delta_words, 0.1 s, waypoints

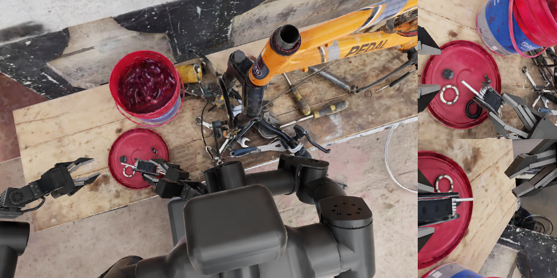R -180 896 54, -80 43 41, 36 -19 91, 42. L -352 846 53, 59 69 41, 42 17 -89, 37. Camera 969, 0 99 17, 100 0 0

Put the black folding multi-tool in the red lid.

R left 20 down 17 away 23 tipnear 4 cw 10 tipright 1 close 42 L near 1 tipaway 0 open 1
